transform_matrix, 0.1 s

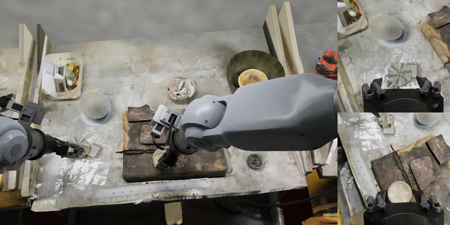R 449 32 70, 14 34 -93, 93 -37 0, 62. L 492 291 64, 35 -14 -93, -38 -93 0, 77. Camera 147 -10 864, 48 2 -87, -2 -100 -4
right matrix: 0.348 0.927 0.138 0.449 0.861 -0.374 0.345 0.032 0.371 -0.001 -0.929 0.070; gripper: 0.062
left matrix: 0.860 -0.375 0.347 0.492 -0.346 -0.927 -0.145 0.291 0.376 0.004 -0.927 0.064; gripper: 0.077

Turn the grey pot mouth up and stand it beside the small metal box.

right matrix: 0.348 0.927 0.137 0.449 0.861 -0.374 0.345 0.032 0.371 -0.002 -0.929 0.070; gripper: 0.064
left matrix: 0.859 -0.375 0.348 0.492 -0.347 -0.927 -0.144 0.291 0.377 0.003 -0.926 0.064
